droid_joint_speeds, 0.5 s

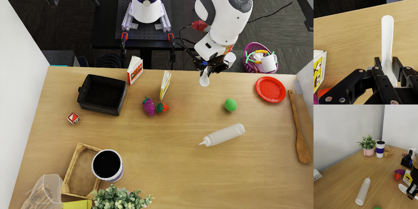R joints 31 9 -3 -133 0 141 38, 457 237 116, -1 -1 -100, 21 98 -2, 25. Camera 949 -1 828, -44 5 -90, 1 100 5

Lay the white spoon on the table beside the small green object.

[0.08, 0.37, 0.03, 0.16, -0.01, 0.22, 0.11, 0.99]
